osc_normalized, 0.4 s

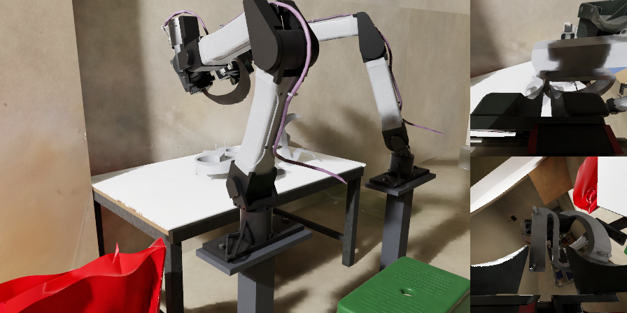R 352 79 336, 5 97 -22, -46 -17 -87, 83. L 358 139 262, 70 -69 -20, -59 -71 40, 13. Camera -538 835 378, 71 -65 -26, -67 -74 0

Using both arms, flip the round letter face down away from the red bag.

[0.000, -0.003, 0.000, 0.000, 0.000, 0.013, 0.02, -0.002, 0.002, 0.000, 0.000, 0.000, 0.000, 1.00]
